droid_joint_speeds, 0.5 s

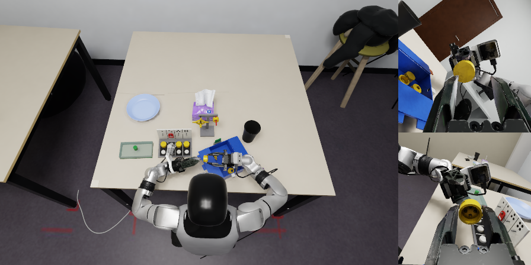R joints -46 -54 52 3 55 -31 49, 255 -8 172, 4 100 5, 95 -5 30, 28. L joints -22 46 -10 -4 -96 48 -45, 249 40 169, 18 -95 27, -57 12 82, 39. Camera -117 40 1077, 48 0 -87, 2 -100 1

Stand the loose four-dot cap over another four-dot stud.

[0.00, 0.00, 0.01, 0.00, -0.01, -0.01, -0.01, 1.00, 0.00, -0.02, 0.02, 0.00, 0.01, 0.02, 0.00, 0.52]
